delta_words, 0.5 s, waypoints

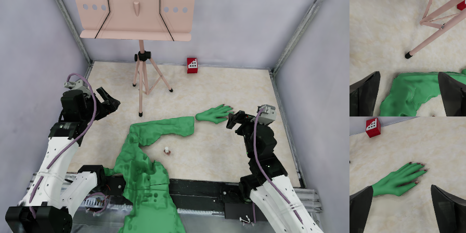R 280 661 407, 7 16 99, 97 24 -10, 84. L -268 654 455, 15 48 87, 86 -50 13, 83. Camera 860, 1 85 52, 100 -1 0

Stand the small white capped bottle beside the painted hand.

R left 58 down 28 near 37 ccw 17 tipright 4 close 9 L right 21 up 16 near 11 tipnear 3 cw 12 tipleft 7 close 10
